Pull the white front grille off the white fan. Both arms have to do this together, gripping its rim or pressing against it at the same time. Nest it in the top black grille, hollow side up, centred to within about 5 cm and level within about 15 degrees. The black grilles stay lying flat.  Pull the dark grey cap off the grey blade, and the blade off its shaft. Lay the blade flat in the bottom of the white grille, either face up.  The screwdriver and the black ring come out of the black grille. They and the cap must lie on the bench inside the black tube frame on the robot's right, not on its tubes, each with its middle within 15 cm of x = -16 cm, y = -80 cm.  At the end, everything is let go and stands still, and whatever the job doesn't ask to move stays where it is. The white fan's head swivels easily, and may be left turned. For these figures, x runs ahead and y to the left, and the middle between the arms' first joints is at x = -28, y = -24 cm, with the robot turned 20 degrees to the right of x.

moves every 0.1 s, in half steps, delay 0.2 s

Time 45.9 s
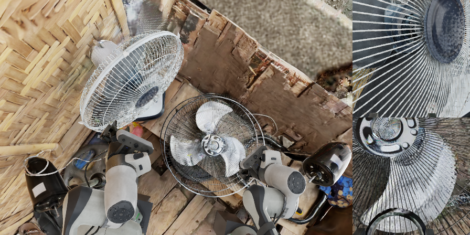C583 R581817238480597515576506565056e593699122 L455746276486571569578551464047e430724117

R558484430504486502490 L467498526498500507500
R546484447504488502490 L471498522
R549484447507490502490 L470496521
R554484443507490502490 L471494519
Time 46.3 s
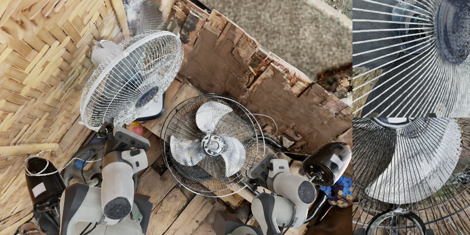C583 R589817227479597512573507568056e593703111 L451746279485570570577552464047e431723118

R562486435506490500490 L468494519500502506500
R551486452507492502490 L471492516e504490510
R553484452507496502490 L470492515498504504500
R558486450508498500490 L469494513498506504500
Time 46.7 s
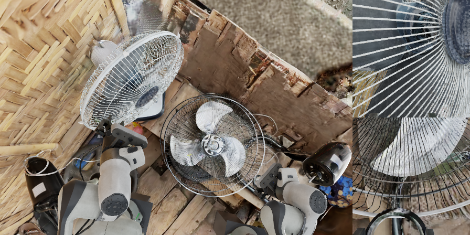C583 R596817219478597511571508570056e591707103 L450747281485570570577552464047e432721119

R569488442506498500490 L470494515498508504500
R555488456507498499490 L474494514498508504500
R559488457508502500490 L476496512500508503500
R563488456507504499490 L476496512500510503500
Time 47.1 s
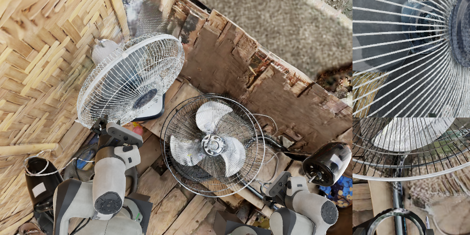C583 R605817210477597511571509570056e586712095 L446747282486570570576552462047e431721120

R575490448507504499490 L474496514501512504500
R559488460507502499490 L477498511501510504500
R560490459508504500490 L479500509501512504500
R566490456507506499490 L479500507500512503500
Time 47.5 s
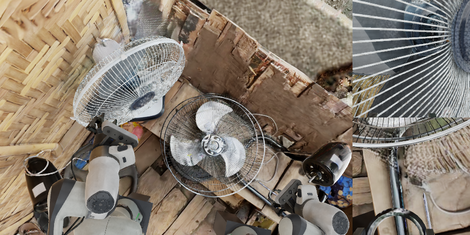C583 R614817203478597512574509567056e581715092 L443746283488570570575552460047e429721120

R576492449507508499490 L476500507500514503500
R562490460507506499490 L480500505500512503500
R566492462507508499490 L479500504501512504500
R574496462507510499490 L480500502501514504500
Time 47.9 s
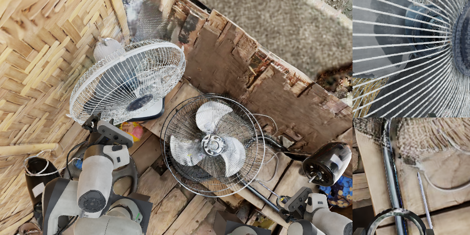C583 R621818197478597513577508564056e576716091 L441746283491571570574552457047e427721120

R587500458507514499490 L477498502501514504500
R574498468507510499490 L482498501501512504500
R581510475507514496490 L482498501503512503500
R590526481507518496490 L482498501503514503500
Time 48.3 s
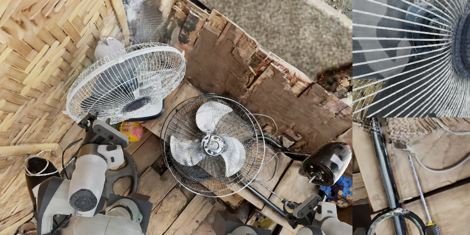C583 R630819190479596517582508557056e572717091 L437746284494571570571552453047e425721121

R595536481506522497490 L479496501503516503500
R594554491506526497490 L477496500501516501500
R592566500506528497490 L477496500501518501500
R585568505503526497490 L479494498501516501500
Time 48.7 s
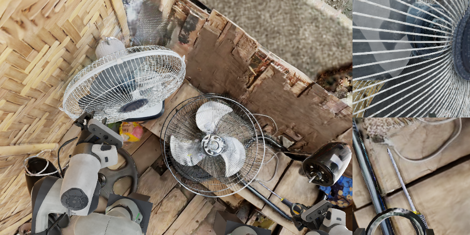C583 R639822189482595525588504547056e572715094 L434747285497571571569553450047e422721121

R570576518504528499490 L477492500503516503500
R560578534507530499490 L476488501503516503500
R550570535507526499490 L479488498503516503500
R547574535506526500490 L475488499503518503500
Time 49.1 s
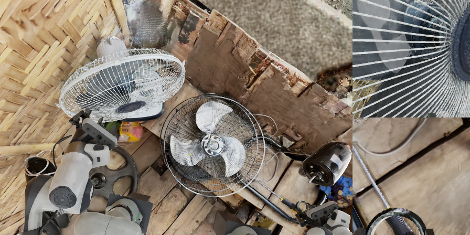C583 R649831191487594532594502533056e582708102 L431748286502571570566552445047e419722122

R550576538506528497490 L473488501503518503500
R548558524504520496490 L479486498503514503500
R542552512499514493490 L483480491501514501500
R541546508497510494490 L486474483503514503500
